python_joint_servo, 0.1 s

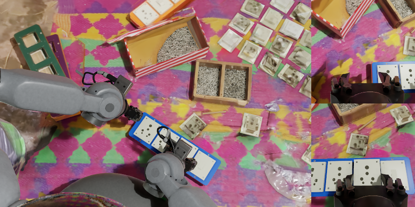R joints -37 78 -48 81 87 -11 69, 357 44 70, 41 0 -91, -1 -100 0, 64. L joints 22 -32 56 -100 -106 19 -45, 373 260 119, 28 0 -96, 0 -100 0, 70. Camera 118 -9 1304, 25 17 -95, 55 -83 0
right.servo_j([-0.640, 1.365, -0.839, 1.417, 1.524, -0.193, 1.209])
right.gripper.move(0.064)
left.servo_j([0.387, -0.558, 0.979, -1.738, -1.847, 0.327, -0.783])
left.gripper.move(0.070)

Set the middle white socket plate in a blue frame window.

right.servo_j([-0.642, 1.367, -0.842, 1.401, 1.519, -0.189, 1.195])
right.gripper.move(0.043)
left.gripper.move(0.069)
